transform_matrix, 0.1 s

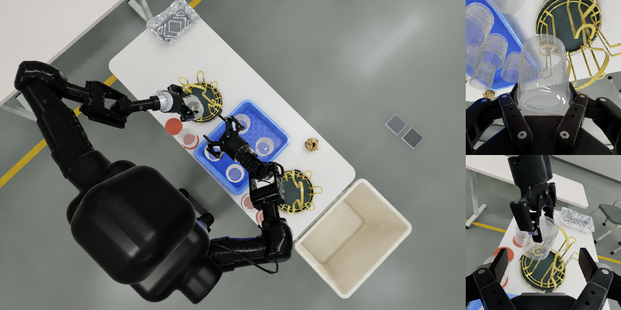R 331 76 341, 0 93 -37, 95 11 29, 86. L 344 207 255, 47 -18 -86, 36 93 0, 68. Camera 211 -150 1388, 9 9 -99, 72 -70 0
right matrix: -0.312 0.950 0.000 0.331 0.348 0.114 0.930 0.076 0.884 0.290 -0.366 0.341; gripper: 0.086
left matrix: -0.807 0.356 0.472 0.344 0.308 0.934 -0.179 0.207 -0.504 0.001 -0.864 0.255; gripper: 0.068

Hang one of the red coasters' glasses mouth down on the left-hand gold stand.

right matrix: -0.312 0.950 0.000 0.331 0.348 0.114 0.931 0.076 0.884 0.290 -0.366 0.341; gripper: 0.087
left matrix: -0.805 0.361 0.471 0.344 0.311 0.933 -0.183 0.205 -0.505 -0.001 -0.863 0.248; gripper: 0.055
